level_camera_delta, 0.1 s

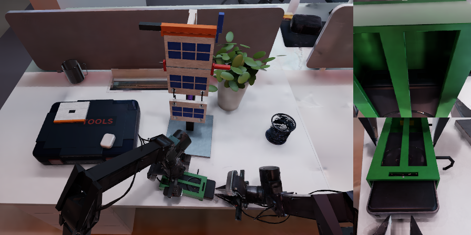R 121 793 281, -89 40 23, 26 1 97, 15. L -3 781 316, 26 96 -8, 26 1 97, 78. Camera 815, -3 79 61, 100 3 0

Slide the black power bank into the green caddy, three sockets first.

R494501504501501499499 L500500500500500500459
